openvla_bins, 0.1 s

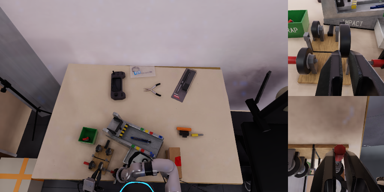R -159 412 981, -55 25 80, -28 84 -46, 12. L -235 393 953, 26 -69 68, 96 24 -13, 12. Camera 1099, -1 -48 -88

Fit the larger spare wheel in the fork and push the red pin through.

128 128 128 128 128 128 0 128 128 128 128 128 128 0
